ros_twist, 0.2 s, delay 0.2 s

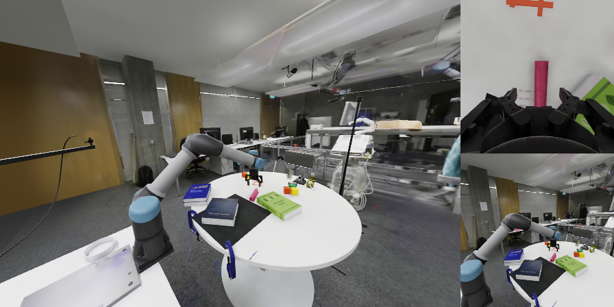R 783 -2 80, 0 0 -100, 38 -92 0, 85. Camera -93 -663 590, 67 71 -20, 72 -69 -5

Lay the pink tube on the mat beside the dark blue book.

twist: {linear: {x: -0.002, y: 0.001, z: -0.003}, angular: {x: 0.00, y: 0.00, z: 0.00}}
gripper: {position: 0.085}
